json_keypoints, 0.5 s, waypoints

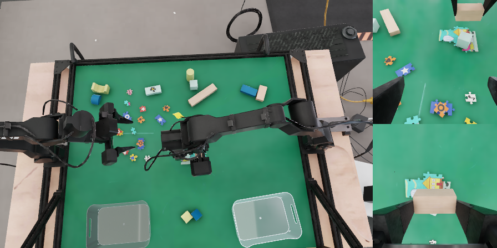R -22 -48 76, 0 -1 -100, -100 -8 0, 60. L 26 168 133, 7 -81 -58, -100 -9 0, 80. Camera -204 -12 971, 29 0 -96, -5 -100 -1
{"right": {"points": [-22.4, -47.0, 196.4, 18.1, -44.9, 76.5, -62.0, -51.0, 76.3]}, "left": {"points": [17.5, 265.0, 203.1, -23.6, 163.6, 133.0, 75.8, 172.5, 132.9]}}

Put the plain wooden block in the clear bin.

{"right": {"points": [-188.0, -123.3, 244.7, -166.4, -95.3, 124.9, -207.6, -151.1, 124.5]}, "left": {"points": [17.5, 265.2, 202.8, -23.6, 163.7, 132.9, 75.8, 172.6, 132.8]}}
